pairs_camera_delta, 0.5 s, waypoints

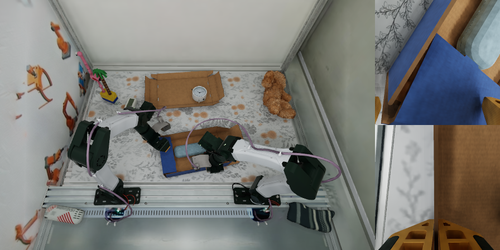R 93 189 927, -25 49 84, -20 -87 45, 2. L -130 96 983, 45 59 67, 65 31 -70, 93. Camera 946, 0 -50 -87

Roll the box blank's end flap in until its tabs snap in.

R: position x=-3 y=-6 z=+1 rotation rx=+1.5 ry=-0.1 rz=+1.9 grip=-2 | L: position x=-5 y=-7 z=-5 rotation rx=-3.5 ry=-12.3 rz=-19.9 grip=-20
